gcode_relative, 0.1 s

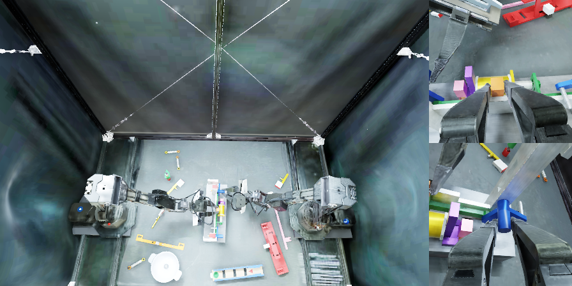R 100 -51 95, 28 87 -41, 86 -4 51, 13. L 17 -15 90, 0 -91 -41, -100 4 -9, 13. Camera -219 19 1244, 45 -2 -89, 1 -100 2

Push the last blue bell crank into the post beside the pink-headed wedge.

T1 G91 G1 X-0.5 Y-1.6 Z0.5 A0.0 B0.0 C0.0 S24.0
T2 G91 G1 X0.0 Y0.0 Z0.0 A0.0 B0.0 C0.0 S0.0
